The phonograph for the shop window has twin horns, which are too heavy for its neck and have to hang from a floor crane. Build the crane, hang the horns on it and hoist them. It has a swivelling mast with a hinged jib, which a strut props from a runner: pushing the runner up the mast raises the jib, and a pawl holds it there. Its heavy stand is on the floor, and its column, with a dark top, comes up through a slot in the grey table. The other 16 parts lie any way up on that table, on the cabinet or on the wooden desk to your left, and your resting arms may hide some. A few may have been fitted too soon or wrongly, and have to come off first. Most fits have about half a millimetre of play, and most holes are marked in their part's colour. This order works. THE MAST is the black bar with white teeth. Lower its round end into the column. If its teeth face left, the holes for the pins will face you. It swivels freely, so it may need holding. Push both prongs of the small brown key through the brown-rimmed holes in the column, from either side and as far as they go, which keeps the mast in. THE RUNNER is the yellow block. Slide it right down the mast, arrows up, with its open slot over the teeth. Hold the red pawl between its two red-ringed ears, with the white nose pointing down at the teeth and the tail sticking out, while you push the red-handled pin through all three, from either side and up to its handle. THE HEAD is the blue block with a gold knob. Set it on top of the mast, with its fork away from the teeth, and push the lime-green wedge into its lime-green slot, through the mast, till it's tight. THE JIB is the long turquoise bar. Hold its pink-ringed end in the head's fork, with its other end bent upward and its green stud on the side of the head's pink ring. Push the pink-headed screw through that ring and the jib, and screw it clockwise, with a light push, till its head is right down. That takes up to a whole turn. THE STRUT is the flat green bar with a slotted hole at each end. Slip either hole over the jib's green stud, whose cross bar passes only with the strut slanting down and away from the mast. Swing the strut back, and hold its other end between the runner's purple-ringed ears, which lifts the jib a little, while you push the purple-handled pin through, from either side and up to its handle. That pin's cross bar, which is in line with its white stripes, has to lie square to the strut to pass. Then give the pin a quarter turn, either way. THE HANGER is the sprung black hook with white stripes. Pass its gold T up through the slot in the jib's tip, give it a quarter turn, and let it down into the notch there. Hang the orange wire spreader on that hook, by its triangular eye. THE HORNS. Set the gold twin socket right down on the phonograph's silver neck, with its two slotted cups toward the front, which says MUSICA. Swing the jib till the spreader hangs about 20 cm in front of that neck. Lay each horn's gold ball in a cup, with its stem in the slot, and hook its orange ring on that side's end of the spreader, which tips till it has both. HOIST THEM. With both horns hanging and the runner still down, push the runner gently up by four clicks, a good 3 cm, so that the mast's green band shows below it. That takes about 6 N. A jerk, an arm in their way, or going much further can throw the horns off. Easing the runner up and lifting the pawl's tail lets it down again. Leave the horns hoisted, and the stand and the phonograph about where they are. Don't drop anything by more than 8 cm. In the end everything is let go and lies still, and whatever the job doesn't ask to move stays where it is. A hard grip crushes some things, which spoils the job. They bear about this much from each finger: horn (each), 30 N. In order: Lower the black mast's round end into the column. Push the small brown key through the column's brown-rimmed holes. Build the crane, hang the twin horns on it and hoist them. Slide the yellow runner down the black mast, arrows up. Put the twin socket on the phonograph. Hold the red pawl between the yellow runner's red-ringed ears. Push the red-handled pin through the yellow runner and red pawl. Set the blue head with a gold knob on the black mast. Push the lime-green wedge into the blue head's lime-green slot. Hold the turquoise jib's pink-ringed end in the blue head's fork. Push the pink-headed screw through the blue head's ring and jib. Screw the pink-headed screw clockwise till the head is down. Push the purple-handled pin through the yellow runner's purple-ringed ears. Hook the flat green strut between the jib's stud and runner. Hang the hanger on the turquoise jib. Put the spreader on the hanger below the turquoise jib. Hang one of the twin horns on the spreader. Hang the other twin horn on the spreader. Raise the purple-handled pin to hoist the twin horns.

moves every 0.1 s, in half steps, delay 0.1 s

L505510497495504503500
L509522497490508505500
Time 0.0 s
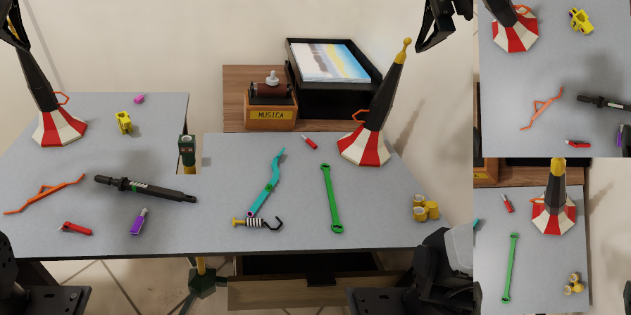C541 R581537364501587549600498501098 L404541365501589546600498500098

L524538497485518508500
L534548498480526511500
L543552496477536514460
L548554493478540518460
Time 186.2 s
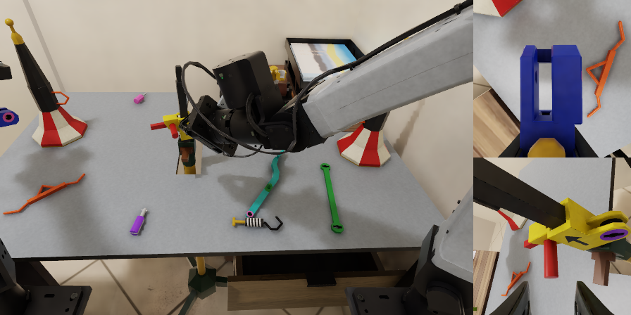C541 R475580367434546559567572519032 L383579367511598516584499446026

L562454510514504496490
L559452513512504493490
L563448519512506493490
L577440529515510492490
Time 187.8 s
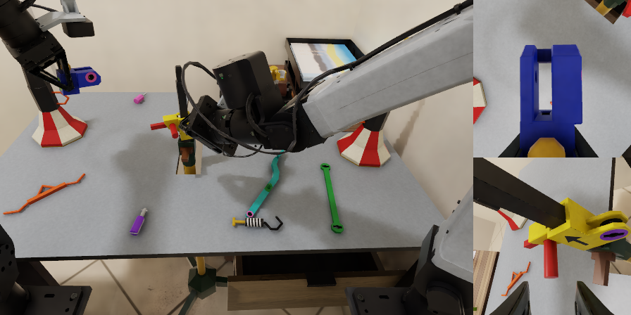C541 R475580367434546559567572519032 L424561378527594521562500421026

L555442518510508486490
L556442517510508486490
L564440515508510486490
L580434518511514484490
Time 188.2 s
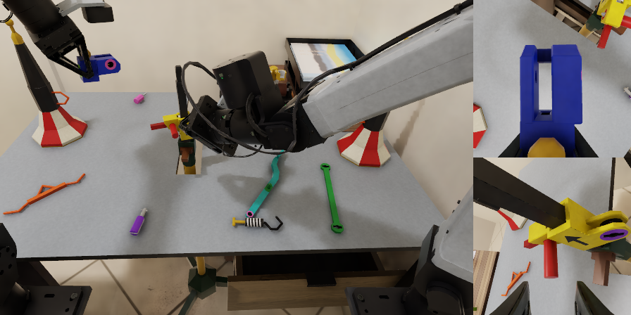C541 R475580367434546559567572519032 L434556381532593520555499416026

L557444513510508486490
L557446506508508486490
L564444502506510485490
L582438506509514484490
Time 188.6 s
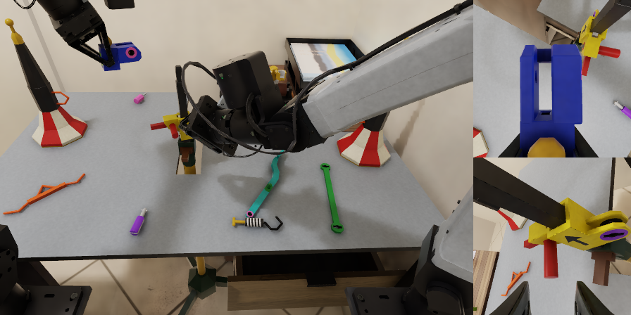C541 R475580367434546559567572519032 L443552383536591519549499413026

L560448503508508486490
L559448499506508485490
L564446494506510485490
L579442492509514484490
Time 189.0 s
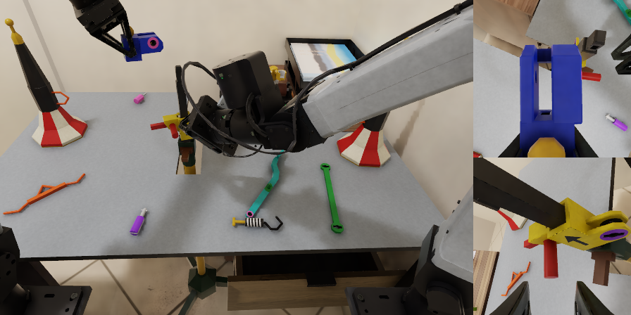C541 R475580367434546559567572519032 L453548383540590518542499409026

L583452489505514485490
L575462487502512486490
L564468490502508488490
L553470491501506490490
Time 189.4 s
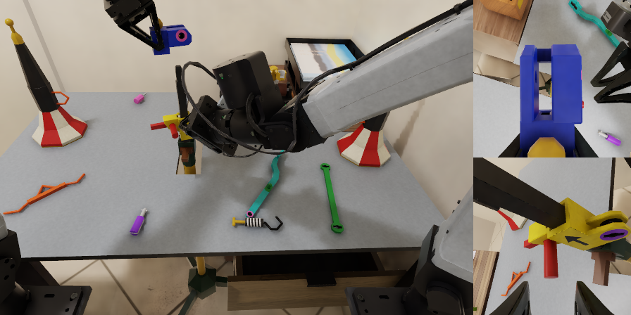C541 R475580367434546559567572519032 L467545382545588514533499406026

L533468493503502490490
L515474492505500489490
L501480490507498490490
L497488489505498491490
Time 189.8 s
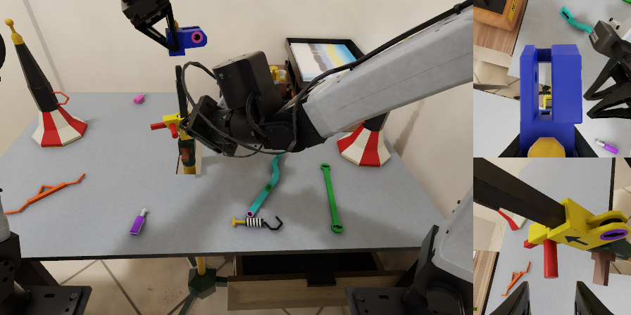C541 R475580367434546559567572519032 L471547383545588513530498405026

L496480484505498491490
L496470486507498490490
L498470487507498490490
L497470489505498491490
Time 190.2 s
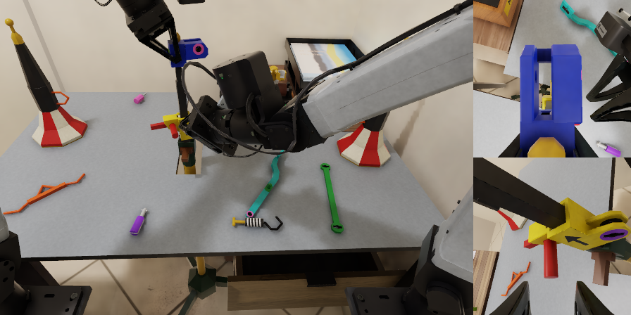C541 R475580367434546559567572519032 L471551382545588512530498405026

L497474489505496491490
L498476491505496491490
L495476488502496492490
L495476490502498494490
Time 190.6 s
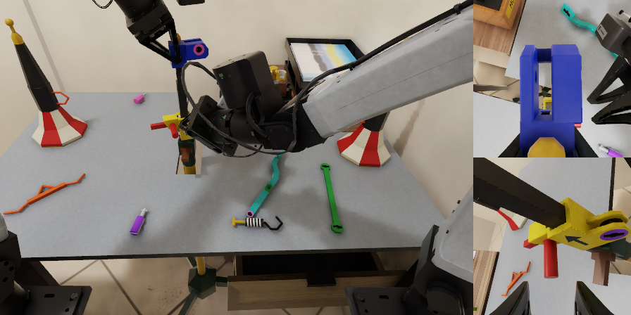C541 R475580367434546559567572519032 L471551382546588513531498405026

L497476491502498494490
L497476491502498494490
L497476491502498494490
L497476491502498494490
L496476493504498495490
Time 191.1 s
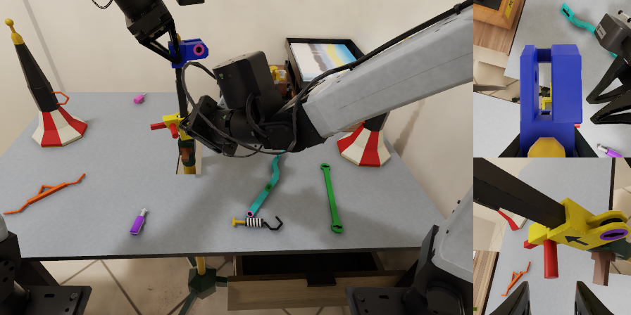C541 R475580367434546559567572519032 L471551381547588513531497405026

L497478495504498495490
L497482497
L500492500
L501496502
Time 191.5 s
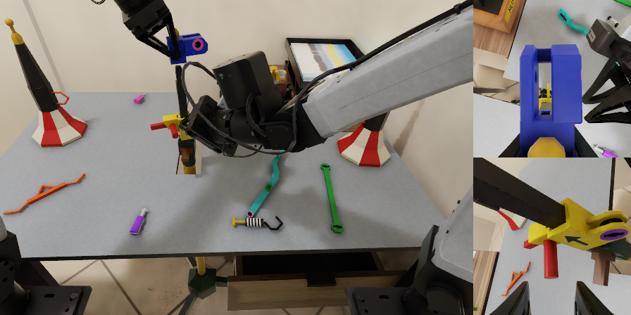C541 R475580367434546559567572519032 L471548380548587514531498405026

L501496502
L499498504
L499498504
hold
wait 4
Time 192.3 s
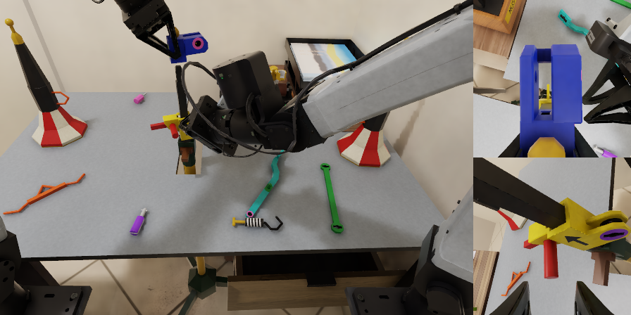C541 R475580367434546559567572519032 L472548381549586514531498405026

hold
L501504502
L501506502
L499510502
L501516502500502500490
L500518500
L497518495
L498512493
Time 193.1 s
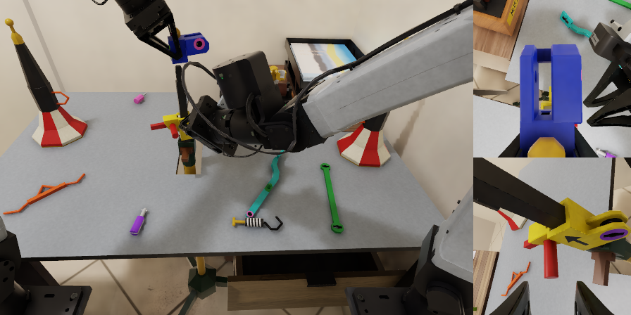C541 R475580367434546559567572519032 L472549381549586514531498405026

L497510495
L497508495
L499508496
L499506496
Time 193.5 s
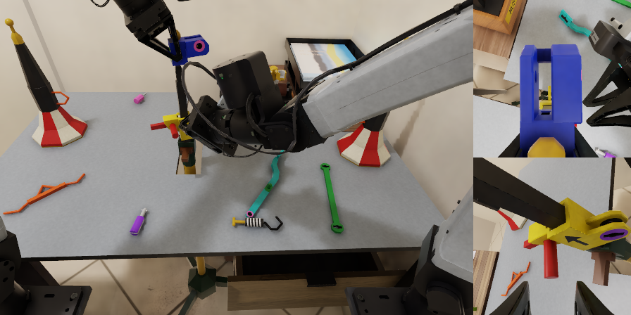C541 R475580367434546559567572519032 L472550381549586514531498405026

L499504498
hold
hold
hold
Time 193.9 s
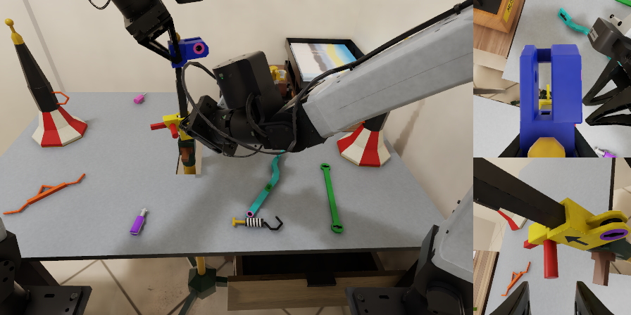C541 R475580367434546559567572519032 L472550381549586514531498405026

hold
L500506500
L500510500
L501514498
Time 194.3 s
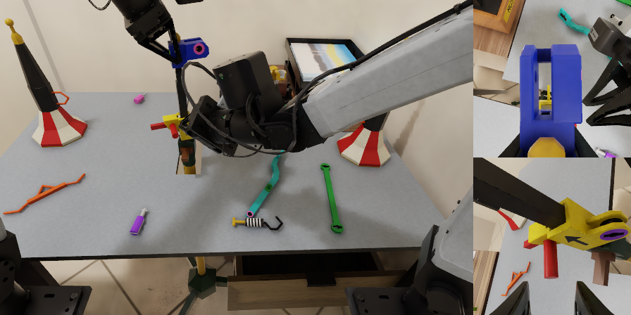C541 R475580367434546559567572519032 L472551381549586514531498405026

L501516498
L499510498
L498506499
hold
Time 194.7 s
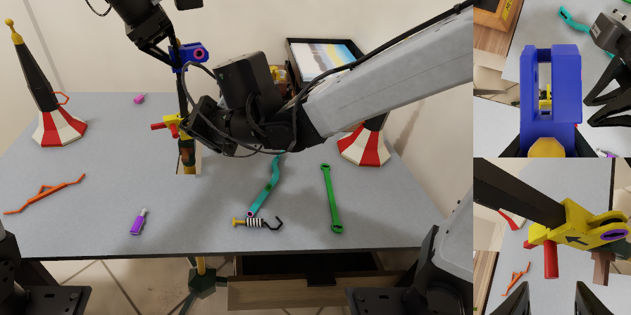C541 R475580367434546559567572519032 L472552380549586514531498405026

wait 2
L500506500
L499508502
L498514501499498502490
L498516501
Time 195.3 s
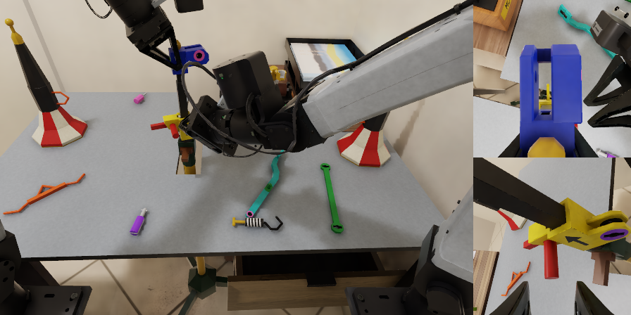C541 R475580367434546559567572519032 L472554381549586514530498405026

L496524501499496504490
L494526500498496506490
L493524502500496506490
L493524502500496506490
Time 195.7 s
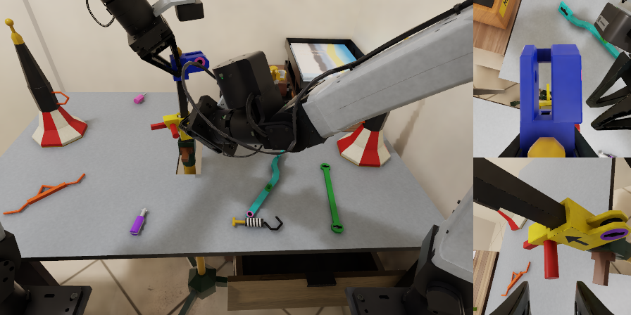C541 R475580367434546559567572519032 L472557381549586514530498405026

L491526502498496508490
L491524502498496508490
L491522502498496508490
L496520501496498505490
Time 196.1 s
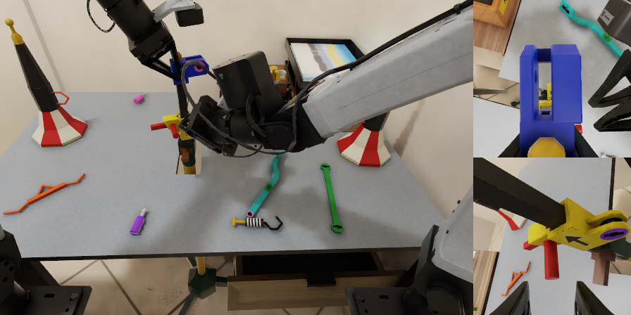C541 R475580367434546559567572519032 L471558381549586515531499405026

L499518498495498503490
L499518498495498503490
L499518498494498505490
L499518498494498505490
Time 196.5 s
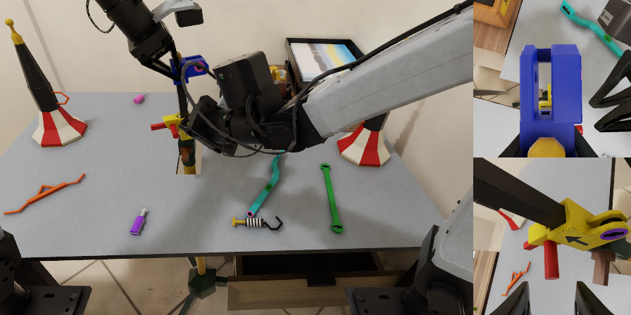C541 R475580367434546559567572519032 L471558381549586515531499405026

L499518498493498504490
L499518498493498504490
L499518498494498505490
L498516499494498505490
L498516499494498505490
L498516499494498505490
L498516499495498503490
L498516501
L496516501495498503490
L498514499495500503490
L498514499
L499514502
L499514502
L499514502
L499514502
L499514502
L500514500
L498502499497498495490
L497488497498496487490
L498494493500496494490
L503500490503498503490
L507500498500498506490
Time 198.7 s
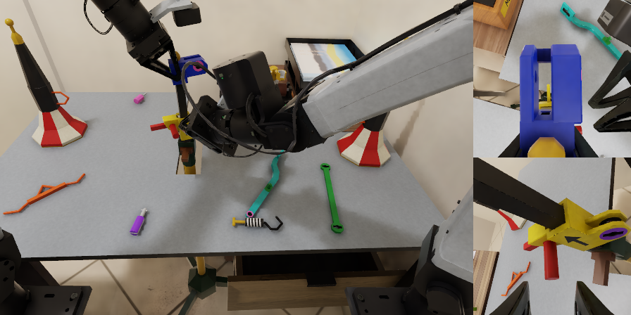C541 R475580367434546559567572519032 L471558380550585516532499405026

L505502506497498510490
L503498511495500503490
L498496514495500494490
L498500506499500496490
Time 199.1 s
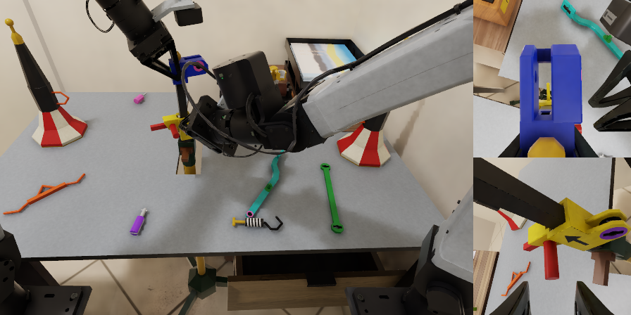C541 R475580367434546559567572519032 L471558381548586514533497406026

L501502496502502499490
L500506492
L500512494501502502490
L501516496497502503490
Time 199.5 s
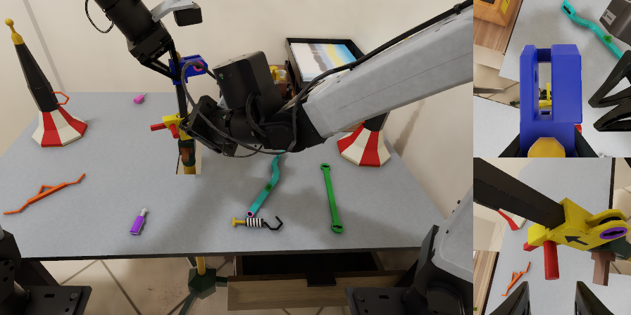C541 R475580367434546559567572519032 L471558381549586515533498405026

L500520500
L500520500
L500520500
L498520499
L498520499496500505490
L498520499496500505490
L498520499496500505490
L498520499496500505490
L498520499496500505490
L498520499496500505490
L498520499496500505490
L498520499496500505490
L498520499496500505490
L498520499496500505490
L496508499497498497490
L492494498499494489490
L496500493501496496490
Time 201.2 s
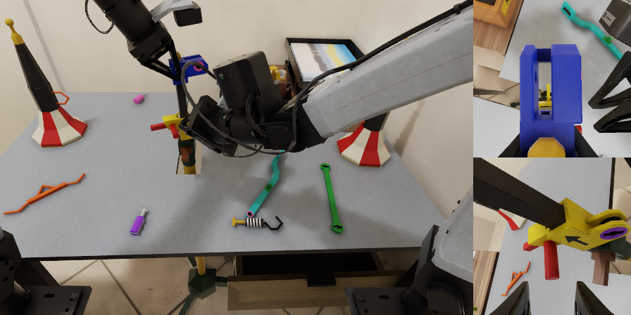C541 R475580367434546559567572519032 L471558381550585516533499406026

L503506490503498505490
L505508497500498508490
L505508506495496511490
L501506511493498504490
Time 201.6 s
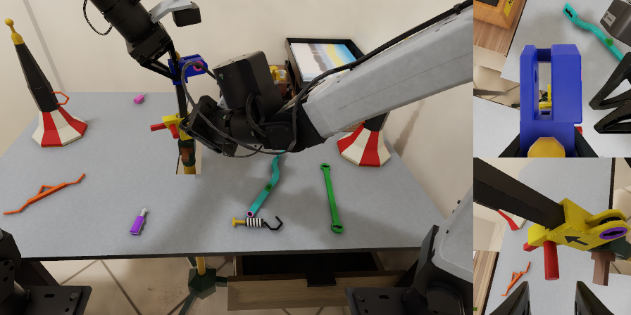C541 R475580367434546559567572519032 L471558381549585517534499406026

L498504514493500496490
L494508505497500497490
L499510498500500500490
L498514491501500502490
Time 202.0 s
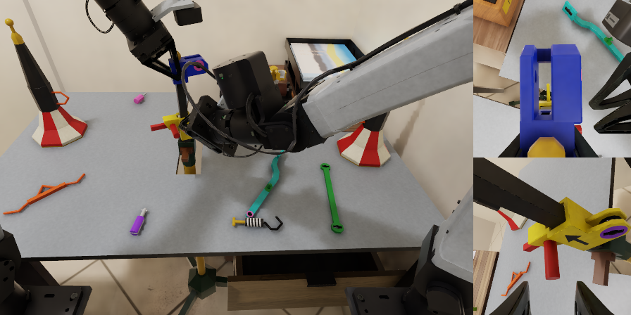C541 R475580367434546559567572519032 L471558381549586516534497406026

L498520491498500506490
L497526497496500507490
L496526499494500507490
L498524499494500507490
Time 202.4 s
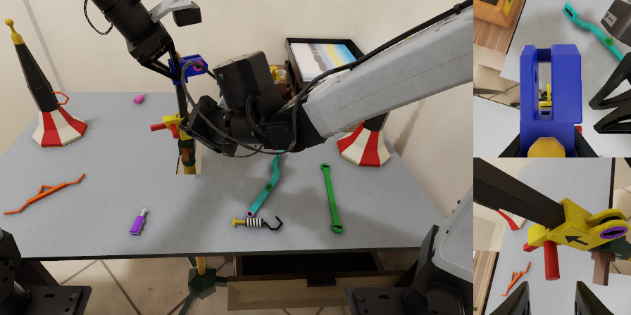C541 R475580367434546559567572519032 L471558381550585517534498406026

L498524501496500507490
L498524501496500507490
L498524501496500507490
L498524501496500505490
L498524499494500505490
L498524499494500507490
L496526499494500507490
L498524501496500507490
L498524501496500507490
L498524501496500507490
L498524501496500507490
L498524501496500505490
L498522499496500505490
L498520499494500505490
L499498498500500500490
L501474498506500493490
L500490500502500499522
L499506498499500502522
L495494503502500501519
L490472512507500498500
L487452509510500495500
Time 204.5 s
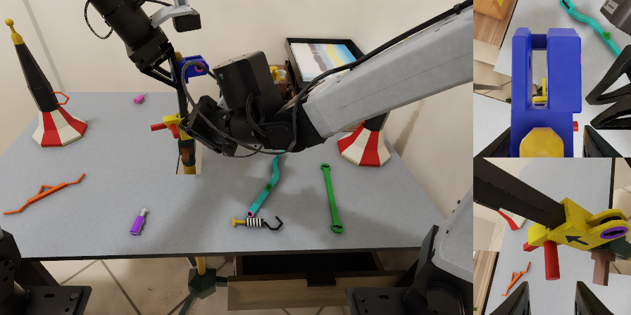C541 R475580367434546559567572519032 L470561378547587512535494406047

L486434511513500491500
L474410505514502494500
L464394494514504496500
L478410504517506492500
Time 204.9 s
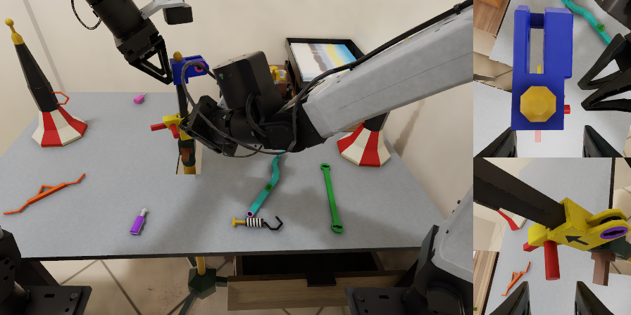C541 R475580367434546559567572519032 L465554376545589510537491407047

L494440513519508491500
L504464514515508492500
L507470511512506493500
L507468511513506491500
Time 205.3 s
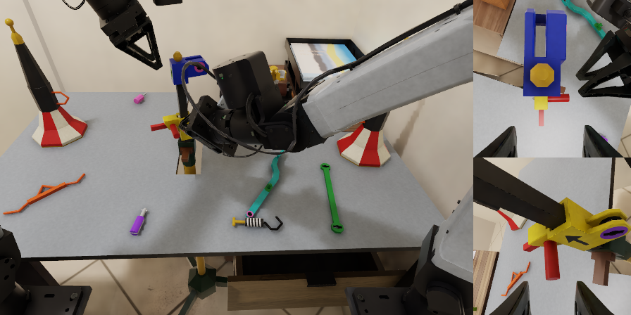C541 R475580367434546559567572519032 L463550376545588512536494407047

L505464510515506492500
L505470506512504493500
L503478503508502494500
L503486503506502495500
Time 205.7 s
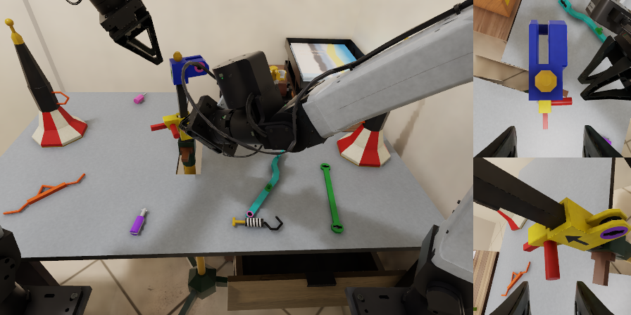C541 R475580367434546559567572519032 L464548377548587514534496406047

L502486501
L500490500
L499494498
L499494498
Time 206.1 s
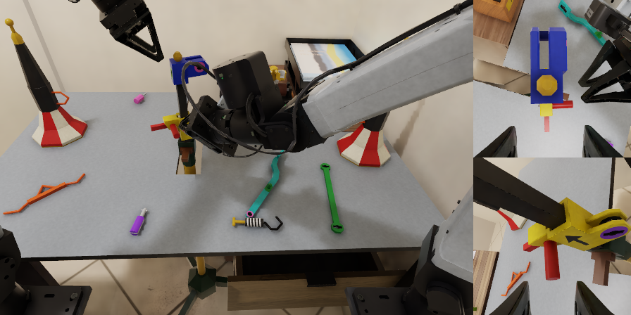C541 R475580367434546559567572519032 L464547378549586515533497406047

L499496498
L499496498
hold
hold
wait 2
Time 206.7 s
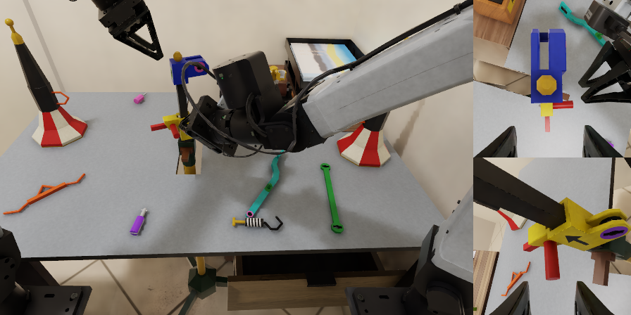C541 R475580367434546559567572519032 L464546378549586515533498406047

hold
R502492509502500499500 L488506497499492504500
R506486516503498497500 L476510495500486508500
R512492516500494487500 L461518490494474513500
R518494518498492479500 L450526491489464516500
R526494516495488474500 L440536492487454517500
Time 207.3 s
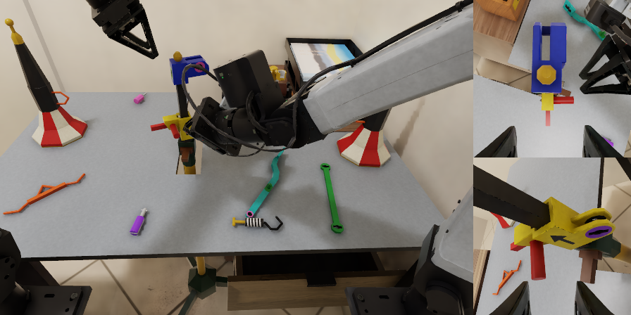C541 R478583368438555557573566516032 L460546376546587519540499408047

R533494516496484470500 L431540492486448519500
R543494517495482469500 L426540488484444518500
R545490516495482469500 L424538490486440519500
R548494512490480470500 L424540490489438517500
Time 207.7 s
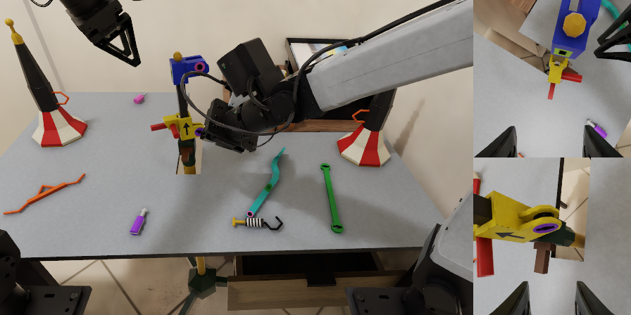C541 R489589369452575546587548513032 L449549374534591526563498423047

R550500513488478469500 L424540490489438517500
R557496513486478471500 L422542487489438517500
R561496514481476471500 L420542487489438517500
R564494515480476475500 L421542485491438516500
